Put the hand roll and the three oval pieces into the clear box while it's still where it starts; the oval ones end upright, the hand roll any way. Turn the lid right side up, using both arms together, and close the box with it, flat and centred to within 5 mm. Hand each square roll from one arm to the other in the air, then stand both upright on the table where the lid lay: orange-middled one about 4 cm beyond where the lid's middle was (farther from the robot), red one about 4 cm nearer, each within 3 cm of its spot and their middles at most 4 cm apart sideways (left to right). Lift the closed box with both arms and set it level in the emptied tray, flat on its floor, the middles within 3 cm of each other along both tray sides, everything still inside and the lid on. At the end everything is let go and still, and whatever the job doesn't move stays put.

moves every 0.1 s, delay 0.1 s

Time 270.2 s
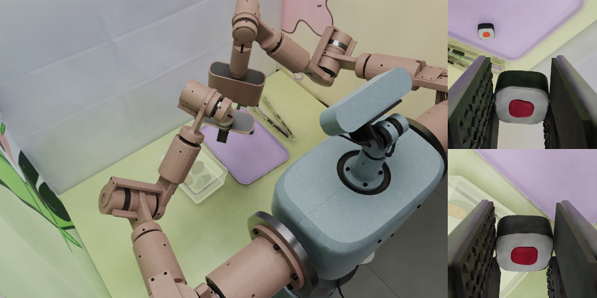C555 R501740447491599508597510478029e564698450 L500742440505583555403491522029e454715359

L500500500500500500494
L500500500500500500504
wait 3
R500499500500500500517
R500499500500500500517
R501494503500500500508
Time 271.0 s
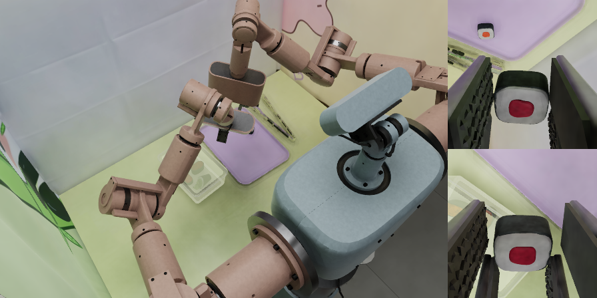C555 R501740447492599508597510478045e564698451 L500742440504583555403491522029e454715359

R501489506
R501486507
R502489506e504487509
R501494504e504491508
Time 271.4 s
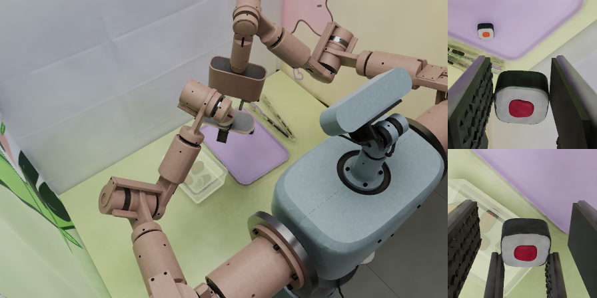C555 R502736449492599507597510478045e564695452 L500742440504583555403491522029e454715359

R500498503
hold
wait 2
L498500501500499499500e501503499
L490502503501496497500e504513494
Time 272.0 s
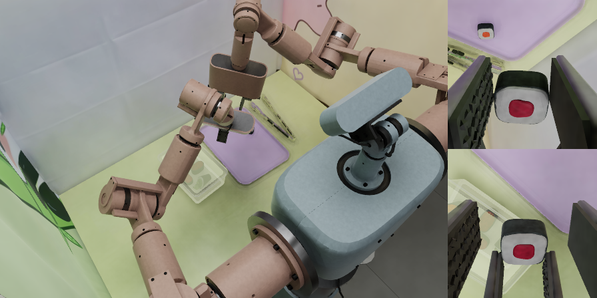C555 R502735449492599507597510478045e564693453 L500742440504583555403491522029e455718358

L477505504502491495500e508526487
L462513502502485492500e511537480
L446524495500480491500e515544473
L429540483497476491500e519547467
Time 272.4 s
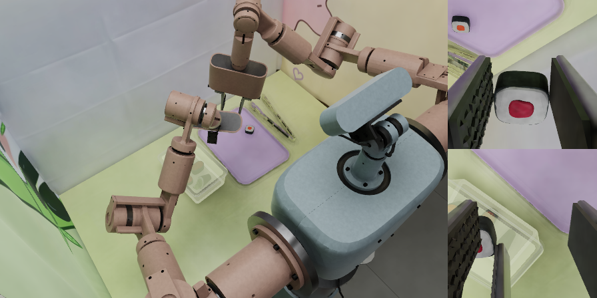C555 R502735449492599508597510478045e564693453 L485746441501582558400499503029e459729351

L418557466493472491500e522547461
L414571446488470492500e523544458
L419580427484470493500e524538458
L430581414482472494500e523533459
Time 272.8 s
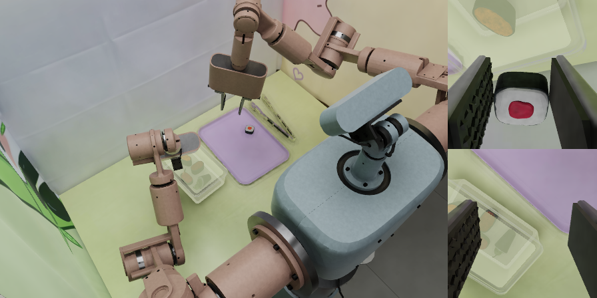C555 R502735449492599508597510478045e564693453 L450772422488589543407506463029e467745336

L446572412483477496500e520526462
L464556424486482497500e515519470
L481534450490489498500e509511482
L493514479496496499500e504504493
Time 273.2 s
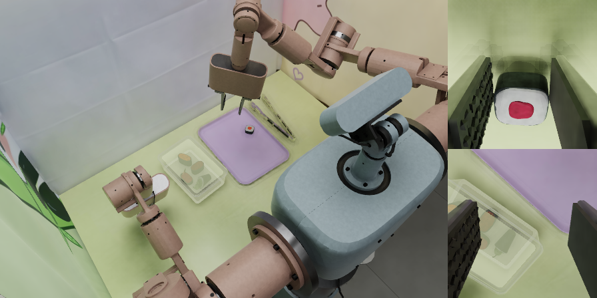C555 R502735449492599508597510478045e564693453 L434795392484597520421499439029e473754325

L498503496
hold
hold
hold
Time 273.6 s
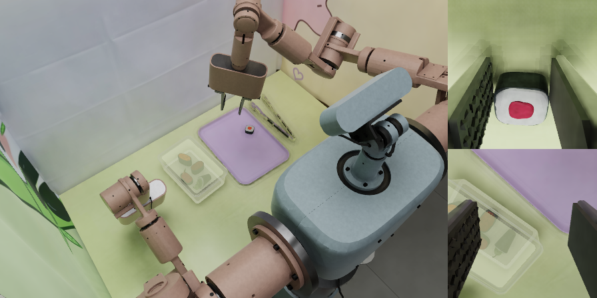C555 R502735449492599508597510478045e564693453 L433795391484597520421500439029e474754323

L500499500500500500527
L500499500500500500527
L500493500500500500512
L500488500
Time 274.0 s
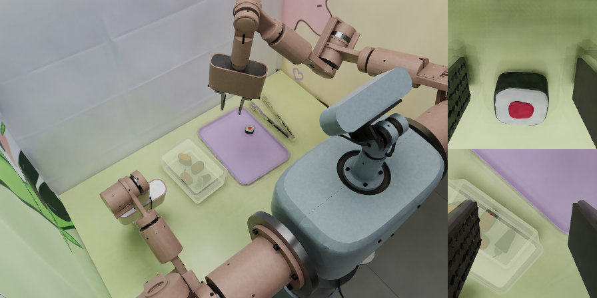C555 R502735449492599508597510478045e564693453 L433795391484597520421500439055e473754324

L500485500e488496505
L500485501e487497504
L498491500
L499497500
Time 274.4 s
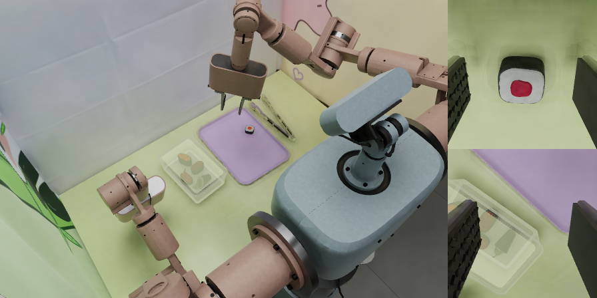C555 R502735449492599508597510478045e564693453 L433789391484597520421500439055e471753325

hold
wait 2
R499503500499502501500e502505500
R497512502496509504500e505518500
R496525506492519507500e510534500
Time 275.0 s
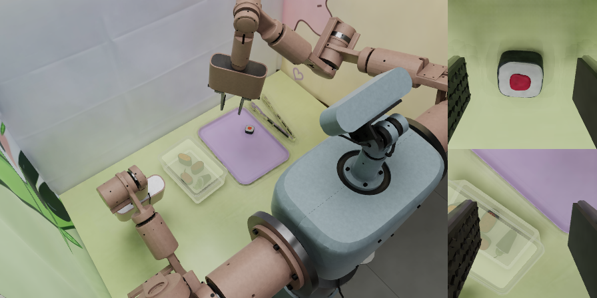C555 R501737450490599506595512473045e566698453 L433789391484597520421500439055e470753325

R498537511488528509500e516548498
R503547518486536509500e522558494
R512555526486542508500e528563489
R523561533486546505500e533563485
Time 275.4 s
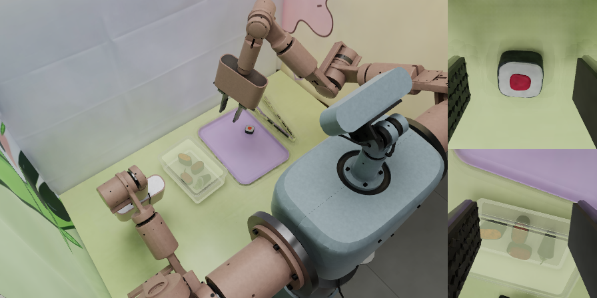C555 R501753457476597497567514428045e574717451 L433789391484597520421500439055e470753325

R534565537488547503500e536560482
R543563537490544501500e537554479
R548558533493539499500e535544480
R544546525495530498500e528533483
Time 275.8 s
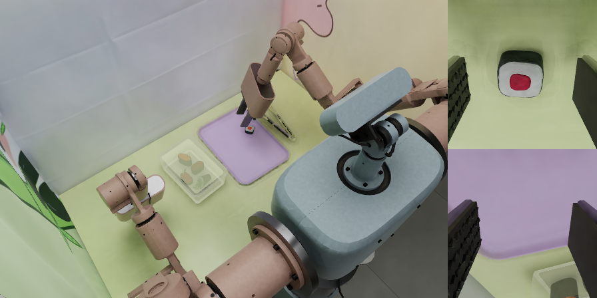C555 R517777473472596500509503400045e586737444 L433789391484597520421500439055e470753325

R530529514497518498500e518519489
R513512505499507499500e507508495
R503503502
hold
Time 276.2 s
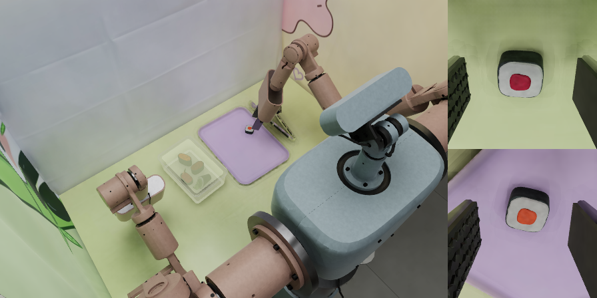C555 R524785476474597502493501400045e592744440 L433789391484597520421500439055e470753325

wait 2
R499511498500508500500e500506490
R497530496500521500500e501515472
R498535493500522500500e501516468
R499520493499510500500e501509481
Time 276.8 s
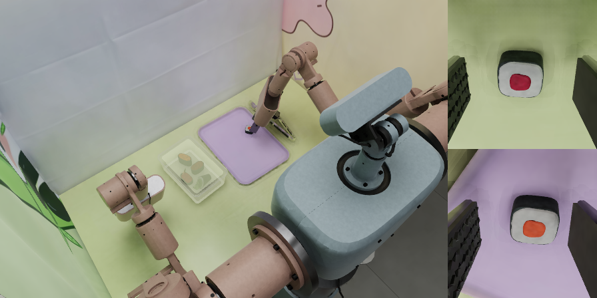C555 R523793476475596508472501404045e592747435 L433789391484597520421500439055e470753325

R500506497
hold
hold
hold
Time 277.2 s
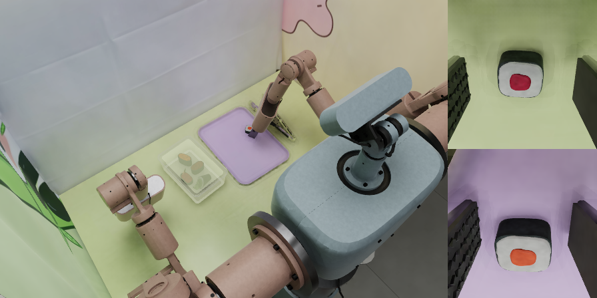C555 R523795475475597508470500405045e592749431 L433789391484597520421500439055e470753325

R500500500500500500477
R500500500500500500477
R500500500500500500490
R500500500500500500495
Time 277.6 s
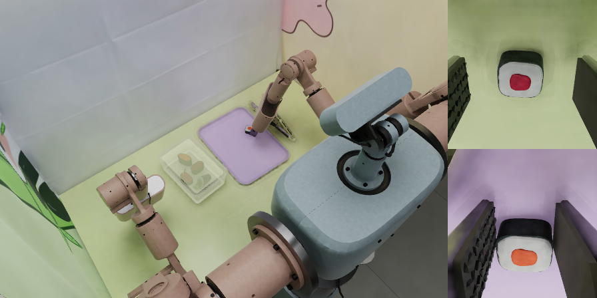C555 R523795475475597508470500405029e592748432 L433789391484597520421500439055e470753325

R500500500500500500495
R500500500500500500495
R500494500500500500505
R500488500
R500491500
R499497500e493499493
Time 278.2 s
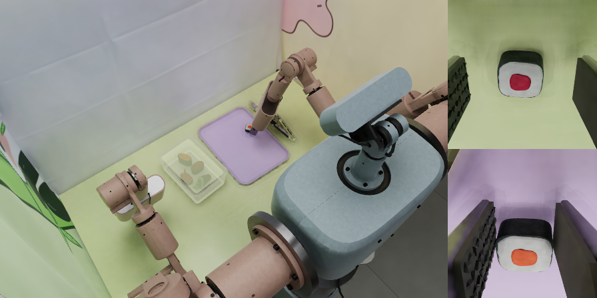C555 R523792475475596508470500405029e591748432 L433789391484597520421500439055e470753325

Re494500492
hold
hold
hold
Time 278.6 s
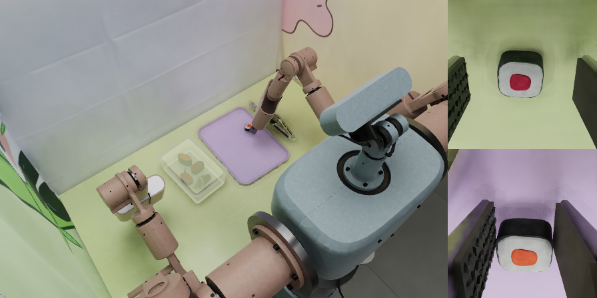C555 R523792475475596508470500405029e589747431 L433789391484597520421500439055e470753325

hold
R492495497501497501500e497498501
R470481489503487503500e490490508
R446464476505473506500e481479516
R429449464507462508500e473468522
R427441453510456507500e469459525
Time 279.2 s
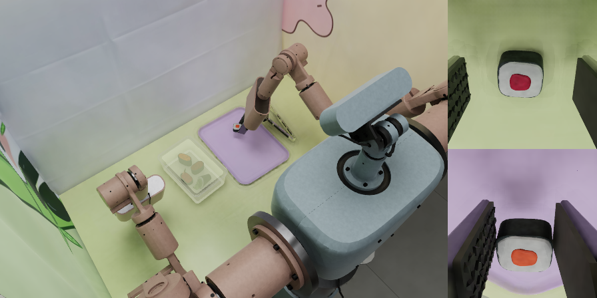C555 R504780466466594504504505400029e583739436 L433789391484597520421500439055e470753325

R435439446513453505500e468451527
R449445446515453502500e469446526
R465454453516456499500e472443522
R479464464515462497500e477445518
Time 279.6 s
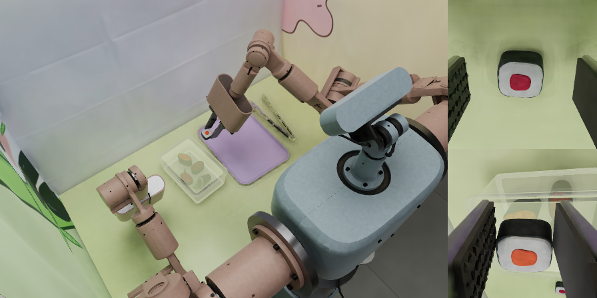C555 R483759443463593497565523428029e572721445 L433789391484597520421500439055e470753325

R490474476514470495500e482451514
R496483487511478496500e487461509
R498489494507487497500e493476505
R499495499503496499500e497490502
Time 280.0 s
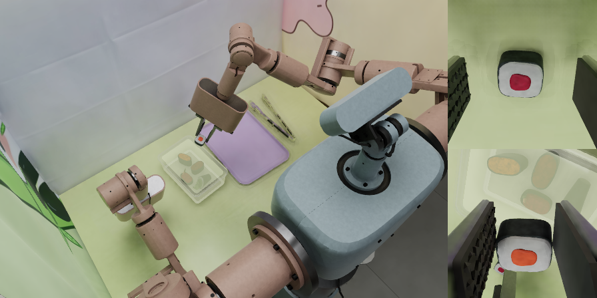C555 R481751436469595500586527457029e567706450 L433789391484597520421500439055e470753325

R499498500
hold
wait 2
L505493510501504500500e498497505
L521473533505516502500e493490516
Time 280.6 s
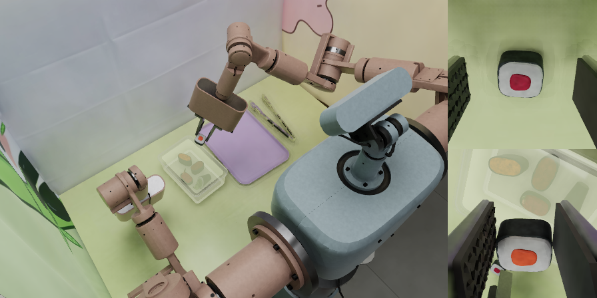C555 R480751436470595500586528458029e566704450 L434789392485597521420500440055e469751328

L541448557508531505500e487481529
L558431567510542509500e483471539
L568424562509548513500e481464543
L570429546506549516500e482459542
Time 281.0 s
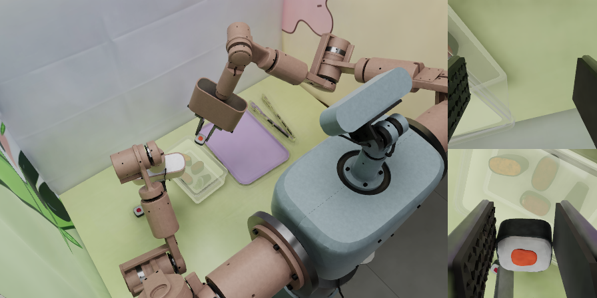C555 R480751436470595500586528458029e566704450 L456764416491592539401494492055e464743339

L561441528504544518500e484460537
L546458514502535516500e488466528
L527476505500521511500e493477517
L510490502500508505500e497490508
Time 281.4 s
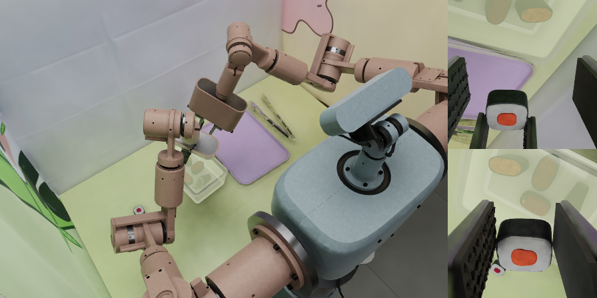C555 R480751436470595500586528458029e566704450 L475746424494589545412473540055e459731350

L502498501
hold
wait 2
L502506506e502502499
L505518516e506506497
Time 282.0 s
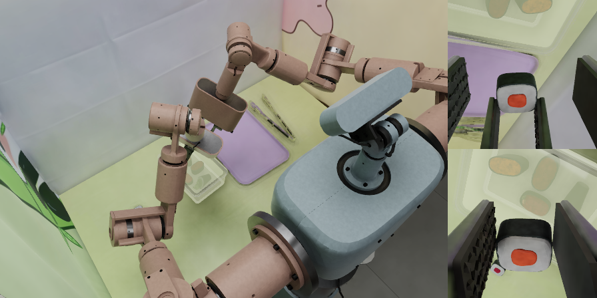C555 R480751436470595500586528458029e566704450 L476747425493589545413472541055e459729352

L506522517e507508496
L504513508e504504498
L501503502
hold
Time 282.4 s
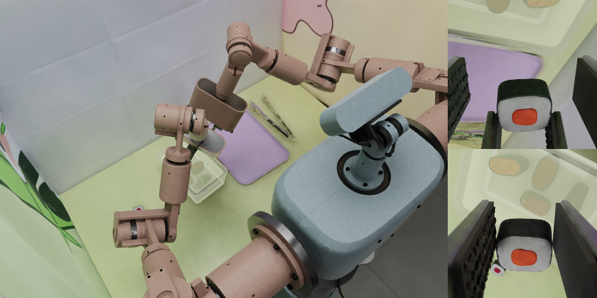C555 R480751436470595500586528458029e566704450 L477753429494589545413473542055e460731351

hold
hold
L500500500500500500468
L500500500500500500468
L500500500500500500485
